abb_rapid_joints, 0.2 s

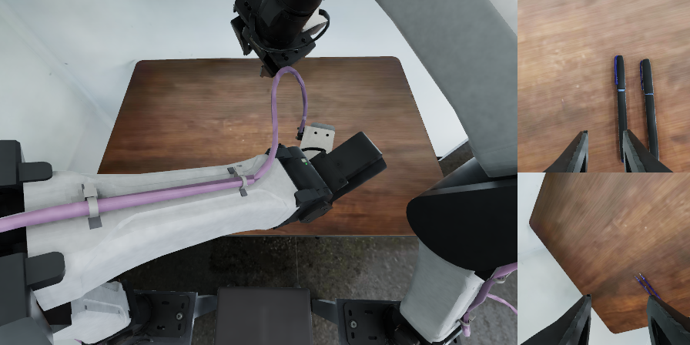R joints 33 118 136 -79 -5 78, 388 22 292, 35 33 -88, -60 -64 -48, 39. L joints -60 104 71 -30 -29 -42, 280 -75 114, 62 -10 -78, -19 -98 -3, 24. Camera 53 1 555, 44 4 -90, 4 -100 -3
T_ROB_R: MoveAbsJ [33.1,117.7,135.5,-79.4,-4.9,78.4], vmax, fine, tool0;
T_ROB_R: g_MoveTo 39.2;
T_ROB_L: MoveAbsJ [-60.4,103.8,70.5,-29.8,-29.5,-41.8], vmax, fine, tool0;
T_ROB_L: g_MoveTo 24.2;

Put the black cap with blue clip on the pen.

T_ROB_R: g_MoveTo 40.0;
T_ROB_L: MoveAbsJ [-60.3,102.9,70.4,-29.6,-29.2,-41.8], vmax, fine, tool0;
T_ROB_L: g_MoveTo 24.9;
